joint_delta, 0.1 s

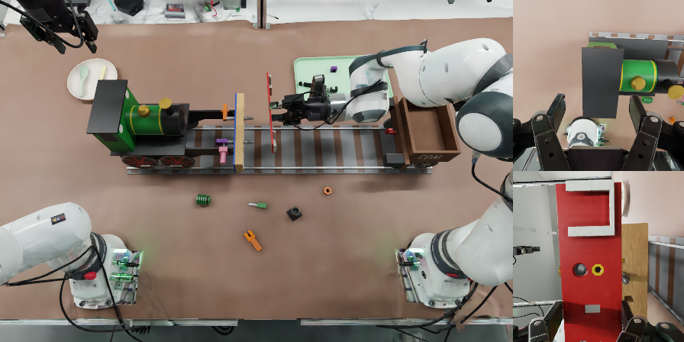R joints 31 26 -1 -127 115 104 -65, 421 -20 203, -4 100 -4, -1 -4 -100, 64. L joints 24 -23 -28 -114 -10 95 -3, 445 457 457, -1 1 -100, 3 -100 -1, 70. Camera -92 21 1039, 35 1 -94, 0 -100 -1

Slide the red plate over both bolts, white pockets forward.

R508568525487574468393460 L500500500500500500500499
